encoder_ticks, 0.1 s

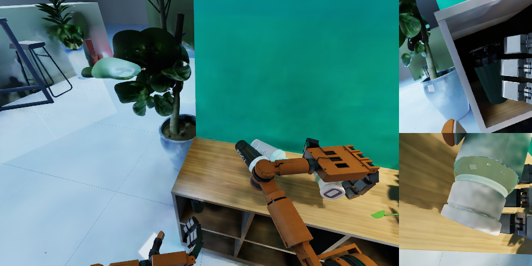R joints 128 -101 -99 -58 83 -99 -101, 503 -480 381, 13 4 -99, 72 68 12, 56, tips -128 -41 142, -177 -127 121, -140 -147 128, -104 -162 118. L joints -82 -67 -48 81 -107 -34 25, 394 132 125, 93 36 -3, 34 -86 39, 81, tips -133 51 135, -174 143 126, -148 171 125, -122 196 113. Torso joints 385. Base. Camera 82 1 935, 77 0 -63, 0 -100 0
3509,894,921,1384,2987,918,894,56,-128,-41,142,-177,-127,121,-140,-147,128,-104,-162,118,1121,1290,1497,2968,832,1666,2333,81,-133,51,135,-174,143,126,-148,171,125,-122,196,113,385,0,0,2048

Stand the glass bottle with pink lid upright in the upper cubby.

3513,897,920,1387,2989,913,896,55,-128,-41,142,-177,-126,121,-140,-147,128,-104,-162,118,1117,1388,1472,3010,781,1590,2331,80,-132,52,135,-174,143,126,-148,170,125,-122,196,113,385,0,0,2048
